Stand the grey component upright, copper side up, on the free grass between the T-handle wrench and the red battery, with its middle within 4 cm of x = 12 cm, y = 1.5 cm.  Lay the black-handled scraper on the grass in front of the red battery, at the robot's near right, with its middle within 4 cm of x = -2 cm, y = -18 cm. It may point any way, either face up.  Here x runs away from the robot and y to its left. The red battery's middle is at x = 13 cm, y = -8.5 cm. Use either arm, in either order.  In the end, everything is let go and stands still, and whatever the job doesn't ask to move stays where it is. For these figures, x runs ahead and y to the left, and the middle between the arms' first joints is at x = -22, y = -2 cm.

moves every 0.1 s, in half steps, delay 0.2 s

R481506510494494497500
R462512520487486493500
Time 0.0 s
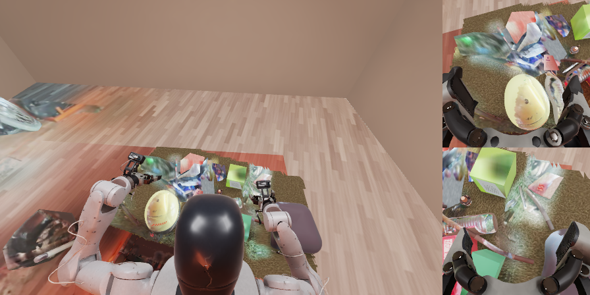C547 R561729374493556583600499509121e599742272 L416692384526557578594502467121e369709285

R449514531483480490489e517458573
R441514536481480490489e516448583
R467506529487488489492
R460506528487486491488
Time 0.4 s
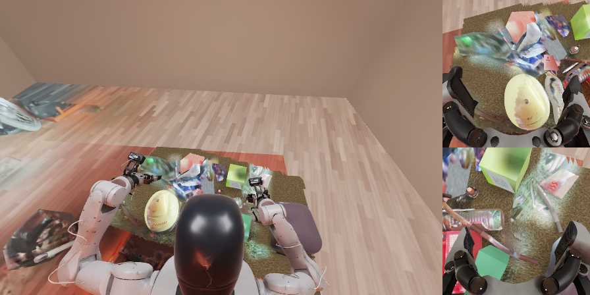C547 R553732377487563577598497519118e600738279 L416692384526557578594502467121e369709285

R445514531483480490489e486462570
R454508526487484493493e499456556
R461506530487486491488
R451512533483482490489
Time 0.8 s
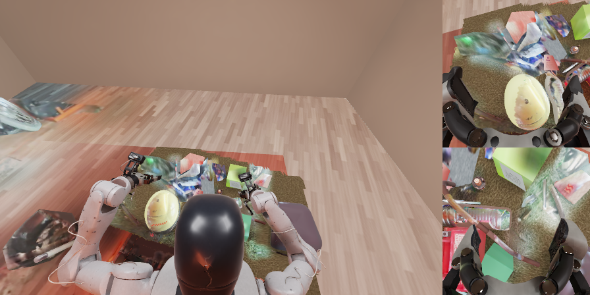C547 R543736383483574565594493533101e598731294 L416692384526557578594502467121e369709285

R456508526487484493493
R458506528487486491488
R447516531481482490489e472440563
R458508526487486491493
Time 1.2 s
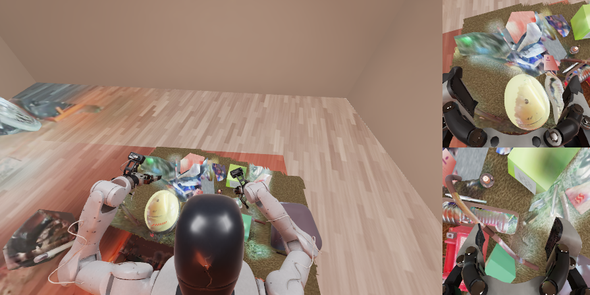C547 R534739388480581555589492544088e595723305 L416692384526557578594502467121e369709285

R461508530489486491487
R449520531481480490488
R456516522485486493493e462454542
R460518524487486491488
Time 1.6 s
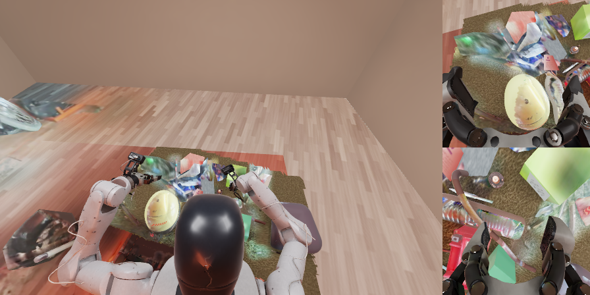C547 R525742394480588542583492556072e588715315 L416692384526557578594502467121e369709285

R457530530483480488489
R462526520485486491493
R463530517485486493500e446458529
R462544522481482490500e428450531
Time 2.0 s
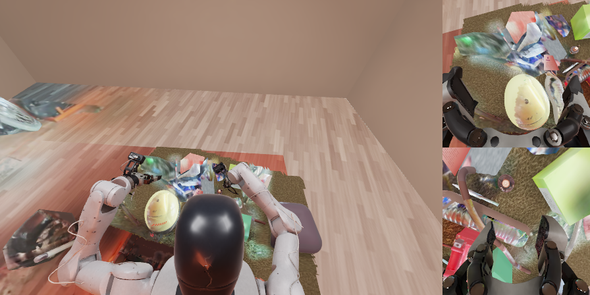C547 R516748399482594529574494567059e577707323 L416692384526557578594502467121e369709285

R476532522487488489500
R475528514491492495500
R479534512491492495500
R483536508491492495500e448480507
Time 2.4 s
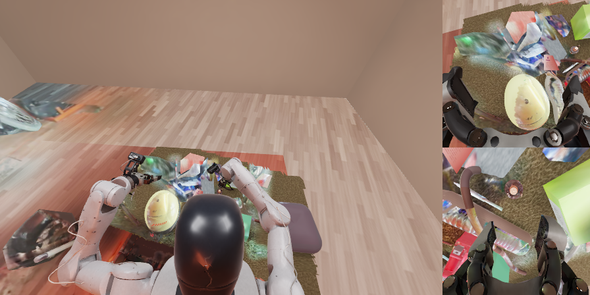C547 R510755402484597517567498575058e564701328 L416692384526557578594502467121e369709285

R483526508494494497500e456478506
R497516510497496494500
R495514507
R492514503
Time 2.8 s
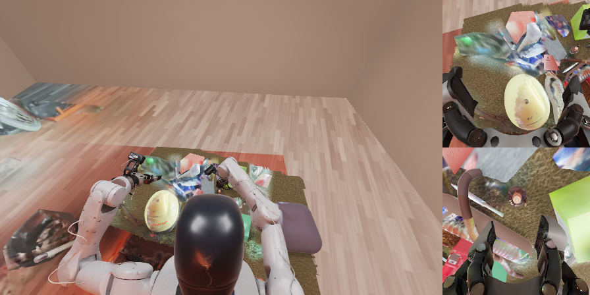C547 R507762403486598511562500578058e555698329 L416692384526557578594502467121e369709285

R494514503
R496514502
R496514502e498494500
R496514500e498492500
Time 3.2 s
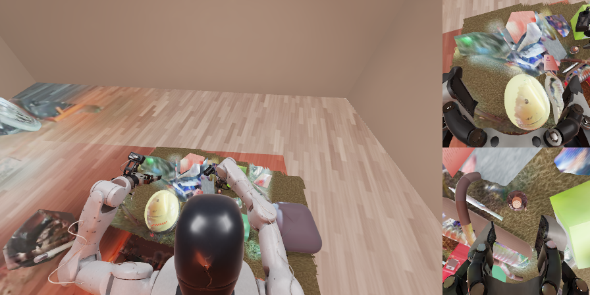C547 R505764404487599510562500578058e551698329 L416692384526557578594502467121e369709285

R503510506
R500504504
hold
hold
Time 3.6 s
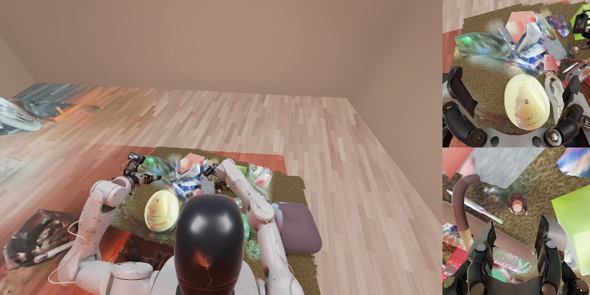C547 R505767404487599510562500578058e549698329 L416692384526557578594502467121e369709285

hold
R500518502
R500536502
R500554498
R500554498
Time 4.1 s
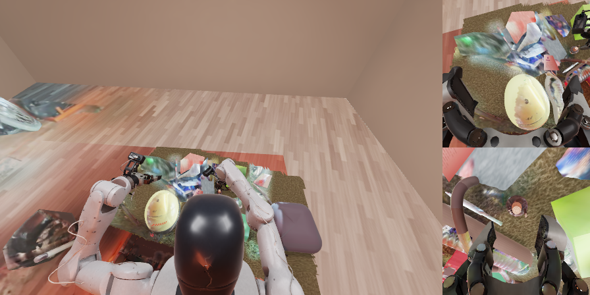C547 R504768405487598511562500578058e548698329 L416692384526557578594502467121e369709285

R500546498
R500538498
R500530498e492512497
R500526496e494510497
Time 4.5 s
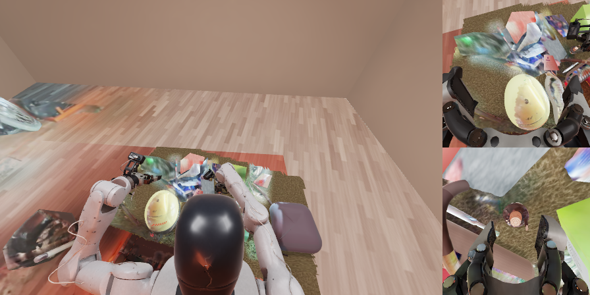C547 R504778405487599511562500578058e543702328 L416692384526557578594502467121e369709285

R500520498e498508498
R500518498e498506498
R500510498e506504499
R500510498e510506501
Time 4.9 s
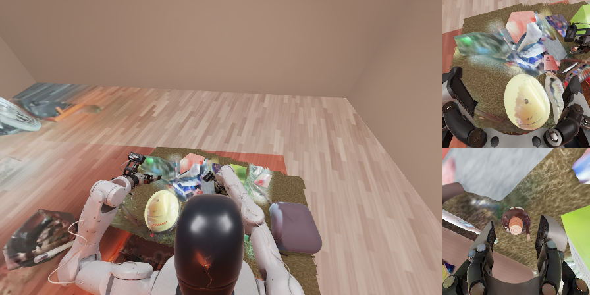C547 R504782405487599510562500578058e539703327 L416692384526557578594502467121e369709285

R500512498e504506500
R500516498e498508498
R498512498e498506498
R498508498500502502460e502504500
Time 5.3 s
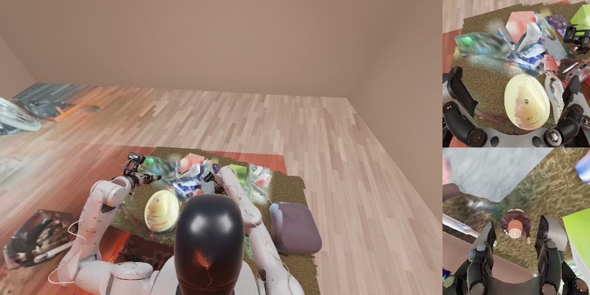C547 R505784405487599511562500578058e537704326 L416692384526557578594502467121e369709285

R498504498500500502460e508502501
R502502498500500500460
R504502500500500500460e494500499
R504502500498500500460e486498497
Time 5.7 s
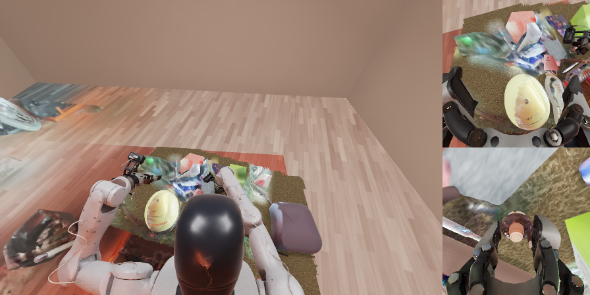C547 R504785405486598511562500578043e536704326 L416692384526557578594502467121e369709285

R504502500498500500460e482498496
hold
hold
hold
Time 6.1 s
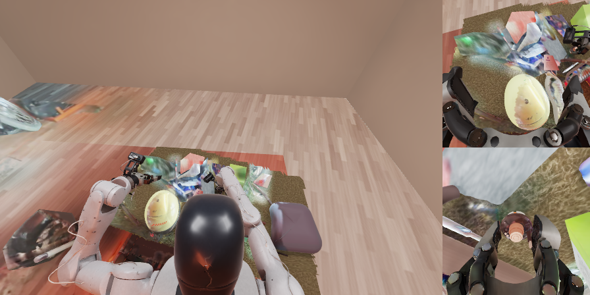C547 R504785405486598511562500578043e536704326 L416692384526557578594502467121e369709285

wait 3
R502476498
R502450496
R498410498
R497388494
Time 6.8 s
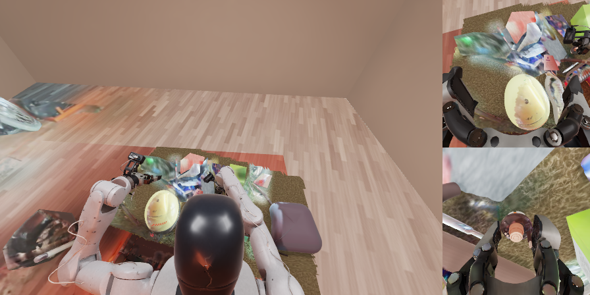C547 R504783404487599510563501578043e540703327 L416692384526557578594502467121e369709285

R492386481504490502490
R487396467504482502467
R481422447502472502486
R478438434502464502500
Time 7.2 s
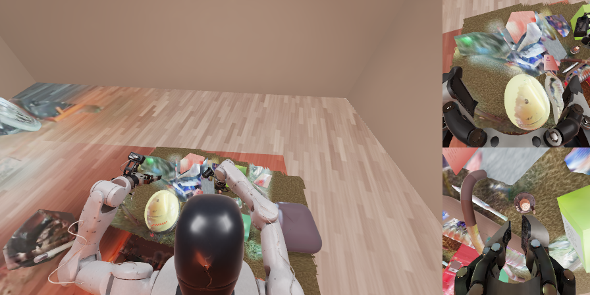C547 R504763400487599509559500581007e555697329 L416692384526557578594502467121e369709285

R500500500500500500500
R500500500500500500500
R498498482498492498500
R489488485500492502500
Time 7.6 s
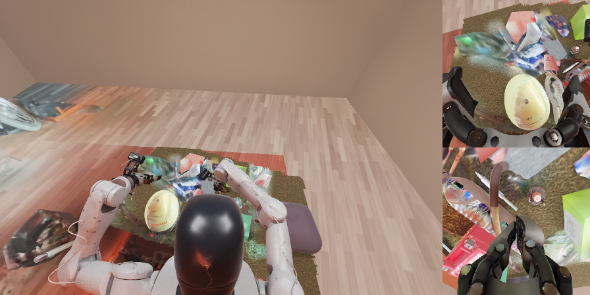C547 R501755394485598509550500587000e561694329 L416692384526557578594502467121e369709285

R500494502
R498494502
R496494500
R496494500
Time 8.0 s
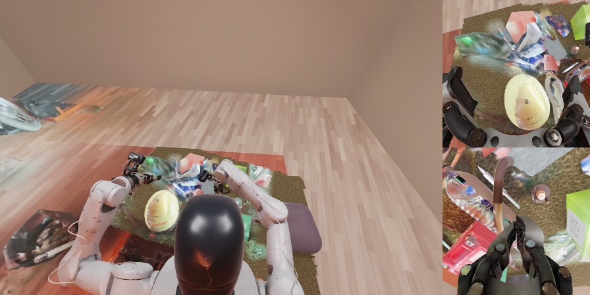C547 R501756392486599507547501588000e562694329 L416692384526557578594502467121e369709285

R504506522502508502540
R514518543502516502540
R516540549502520500540
R512552543500520500531
R509550531500516502518e464506501
R504556518500510502508e472510499
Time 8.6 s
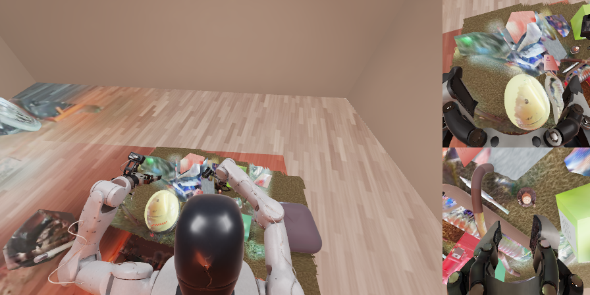C547 R505761400486598510557499582046e558696329 L416692384526557578594502467121e369709285

R505558512
R501558506500502498500
R498536502
R496528498
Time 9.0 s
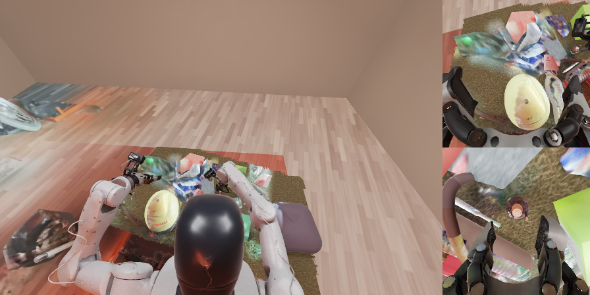C547 R506773404486598511562500579059e552698329 L416692384526557578594502467121e369709285

R494528501
R496532498
R496524498
R496520498
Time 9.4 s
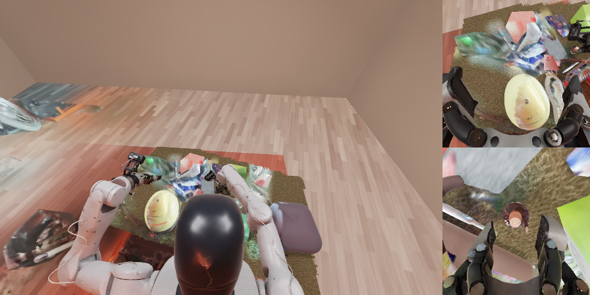C547 R506779405487598511562499578059e548701328 L416692384526557578594502467121e369709285

R496514500
R496512500
R496510500
R496512498
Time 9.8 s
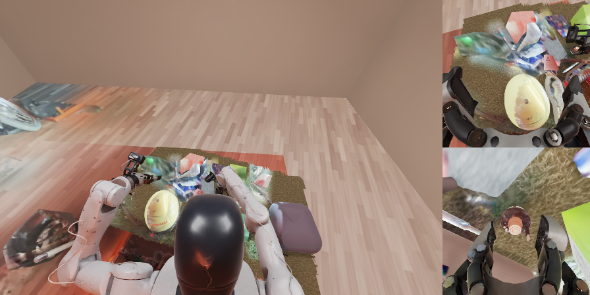C547 R506783405487598511562499578059e546703328 L416692384526557578594502467121e369709285

R496512498
R496510498
R496504500
R496500500
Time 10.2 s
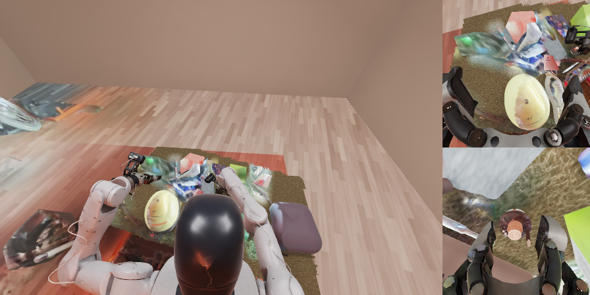C547 R506785404487598511562499578059e544704327 L416692384526557578594502467121e369709285

R496500500
R496500500
R496500500
R496500500
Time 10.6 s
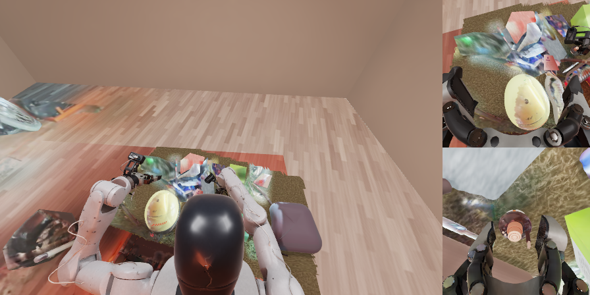C547 R506786404487598511562499578059e543705327 L416692384526557578594502467121e369709285

R496500500
R496498498
R496498498
hold
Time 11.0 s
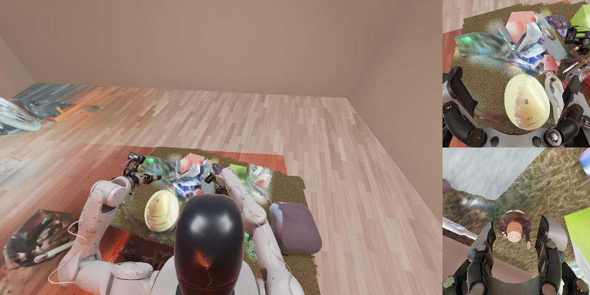C547 R506786404487598511562499578059e543705327 L416692384526557578594502467121e369709285

hold
hold
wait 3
R498498502500500502460
R498498502500500502460
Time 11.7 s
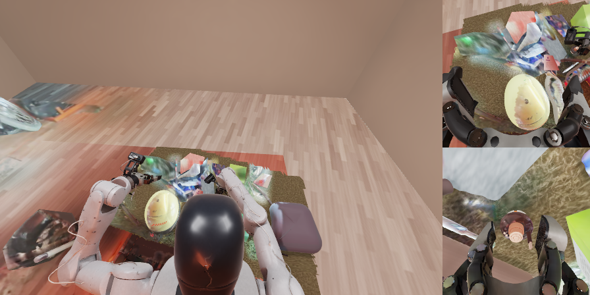C547 R506786404487598511562499578059e544705327 L416692384526557578594502467121e369709285

R498500502500502500460
R498500500500500500460
R496500498500500500460
R498500498500500500460
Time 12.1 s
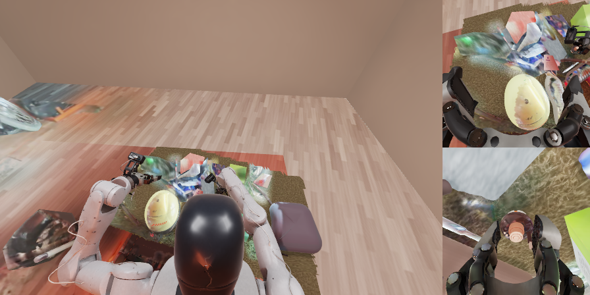C547 R506786405487598511563500578044e543705327 L416692384526557578594502467121e369709285

hold
hold
hold
hold
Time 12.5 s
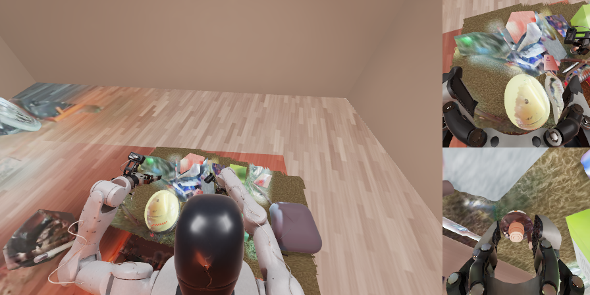C547 R506786404486598511563500578044e544704327 L416692384526557578594502467121e369709285

R500490500
R500480500
R500456500
R500440498
R497412494
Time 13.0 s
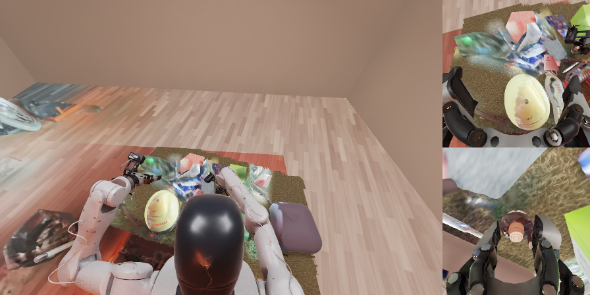C547 R506784404487599511563500578044e545704327 L416692384526557578594502467121e369709285

R497392488
R490394475502486502490
R486410461502476502490
R483438449502472502490
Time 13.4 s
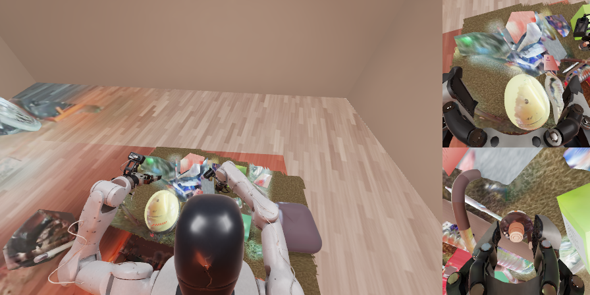C547 R505766401487599510561500579044e556696329 L416692384526557578594502467121e369709285

R481456444502468502490
R485474451500474500490e530466497
R484484451500476500490e524462496
R487490445502472498490
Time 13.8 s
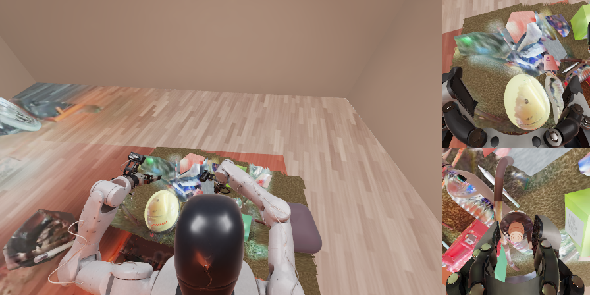C547 R501754390484598508544500590044e565690329 L416692384526557578594502467121e369709285

R485494447500474500490
R483498445500474500490
R478500438500472500490e516472495
R481500446500474500490e510466495
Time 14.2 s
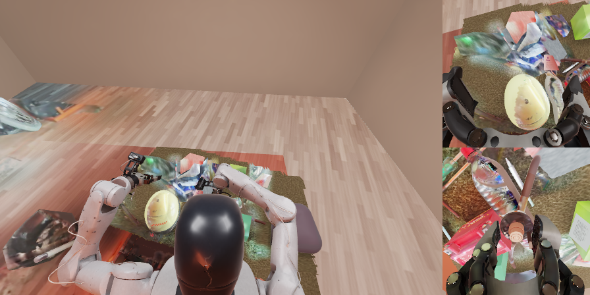C547 R498752379483598505527500596044e570686328 L416692384526557578594502467121e369709285

R487500449502474498490
R482502439502472500490
R481504444500476500490
R481510447500474500490e500482498
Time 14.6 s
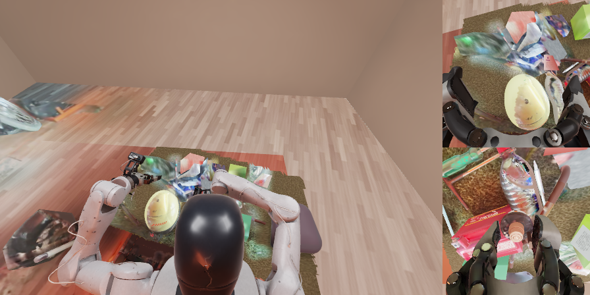C547 R494753367483598501508500600044e572681327 L416692384526557578594502467121e369709285

R481518442500470500490e498482498
R485518447500474500490
R486532455500484500490
R488548455500492500490
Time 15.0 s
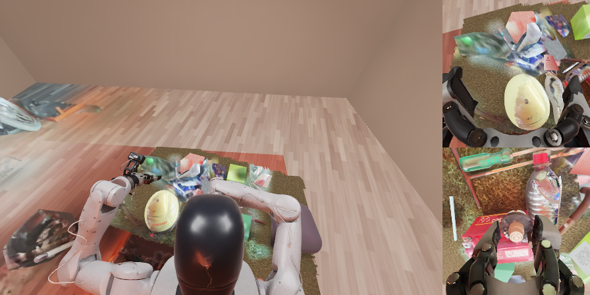C547 R490755356483598498488500599044e572680327 L416692384526557578594502467121e369709285

R487556449498492500490
R493562463
R496570476
R500570482
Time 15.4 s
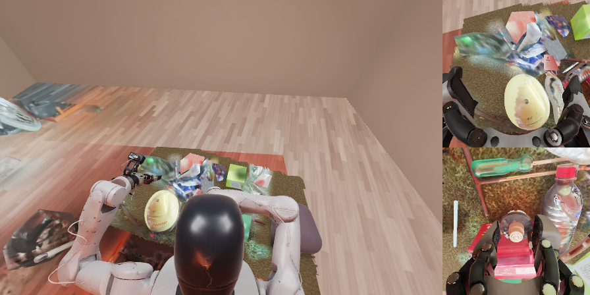C547 R488764348482598498482499598044e572683328 L416692384526557578594502467121e369709285

R499550484
R499540492
R500536498
R502536498
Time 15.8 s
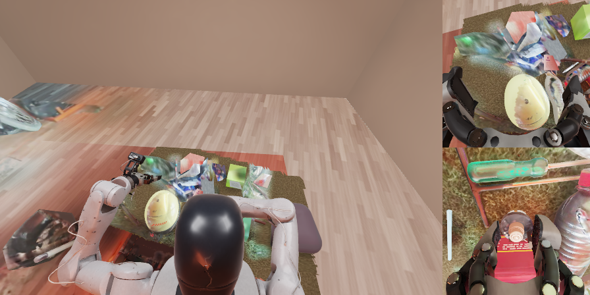C547 R488774345483598497481500598044e571689328 L416692384526557578594502467121e369709285

R500530496
R500524496
R500520498
R498514498
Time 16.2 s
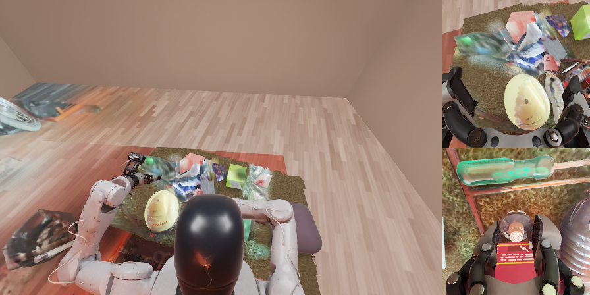C547 R488781345483598497481500598044e570692328 L416692384526557578594502467121e369709285

R498512498
R498514498
R500516498e500520498
R500516496
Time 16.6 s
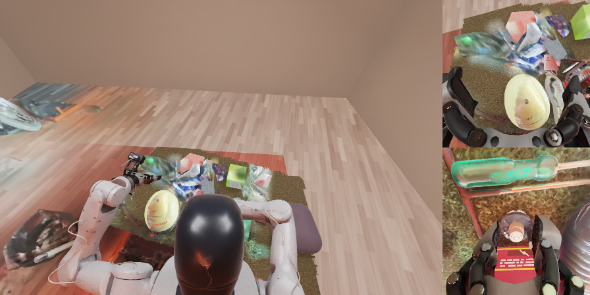C547 R488783345483598497481500598044e570693328 L416692384526557578594502467121e369709285

R498508498
hold
hold
hold
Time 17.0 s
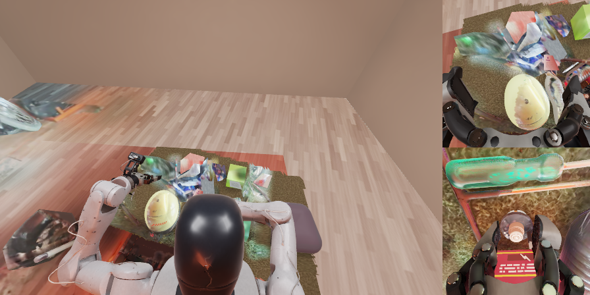C547 R488786345483598497481500598044e570696328 L416692384526557578594502467121e369709285

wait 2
R498502498500500500514
R500500498500500500514
R500500500500500500512
hold
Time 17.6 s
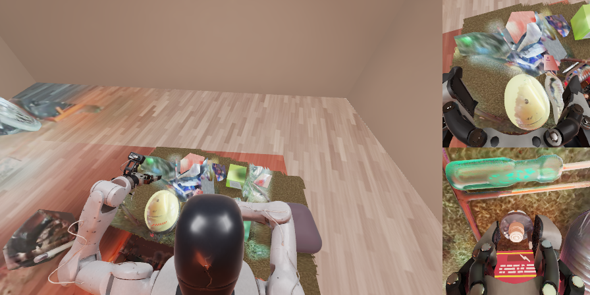C547 R488786345483598497481500598050e570696328 L416692384526557578594502467121e369709285

hold
hold
R500474500
R500450498
R498414502
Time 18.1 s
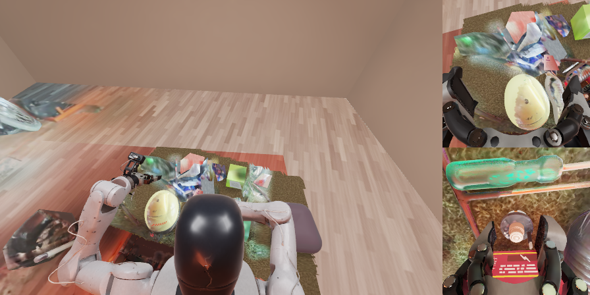C547 R488785345483598496481500598057e570695328 L416692384526557578594502467121e369709285

R500392502
R512382501
R528386495504502500500
R547420492504504498500
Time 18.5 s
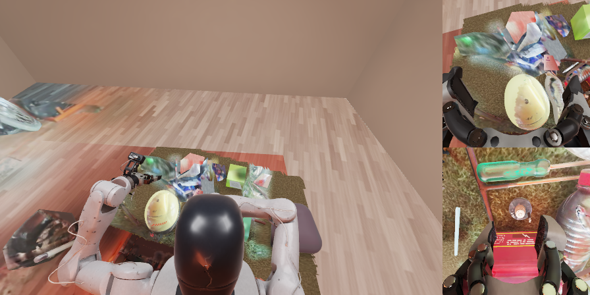C547 R488768344483598496481501598057e573687327 L416692384526557578594502467121e369709285

R559452491502506498500
R567468486500506498500
R543478492
R547490492502504498496e538472476
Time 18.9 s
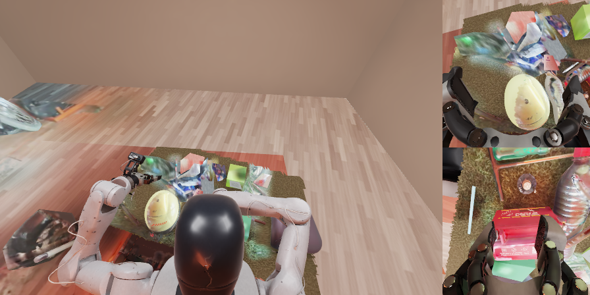C547 R497754341484599497484501599057e582679324 L416692384526557578594502467121e369709285

R563496484502504498500e549472467
R575498483502506496500
R551498489
R551498489500504498493
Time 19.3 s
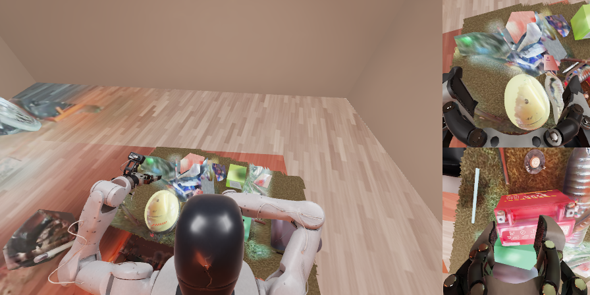C547 R506752339484599498486500599054e590675319 L416692384526557578594502467121e369709285

R565500484502506498493
R575500483502508498500
R551500487e535484463
R551500489500504498493e533484461
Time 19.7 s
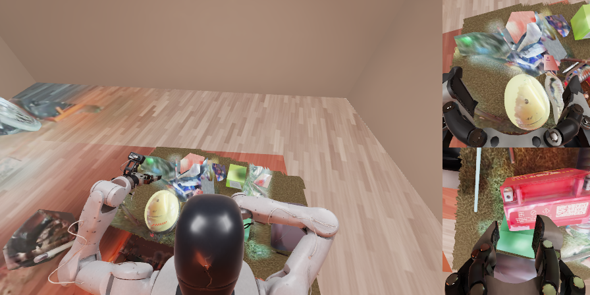C547 R518751336485599498489500599048e600675312 L416692384526557578594502467121e369709285

R565498484500504496493
R575500483500508496500
R549500487
R549502485502504498494
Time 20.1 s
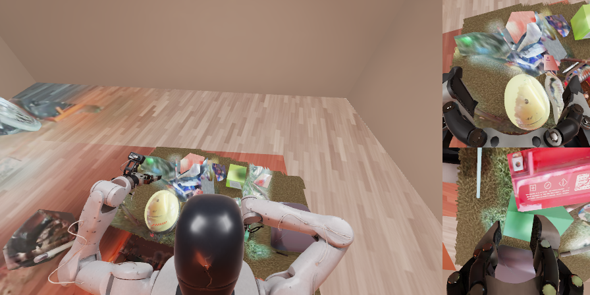C547 R531751332487599498492501600042e609674302 L416692384526557578594502467121e369709285

R563502482502504498494
R572502479500508498500
R549502485500506500500e525500447
R549502484500506500493e523504446
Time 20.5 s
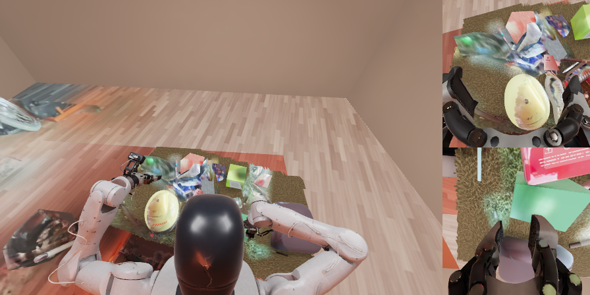C547 R543752329488599499495500600036e617676291 L416692384526557578594502467121e369709285

R563502482502506498493
R570506480500506498500
R545504484
R545504484500506498493
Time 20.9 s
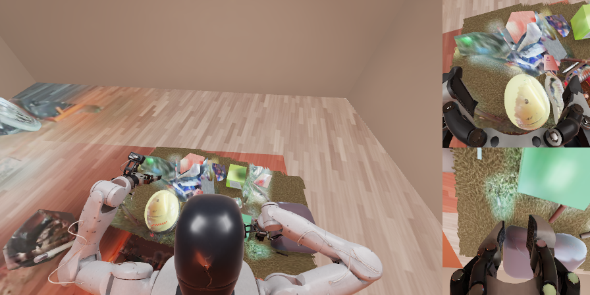C547 R554753325489599500498500600030e622679278 L416692384526557578594502467121e369709285

R560506476502506498493
R568508474502508500500
R545506482500506500500
R543508484500506500500
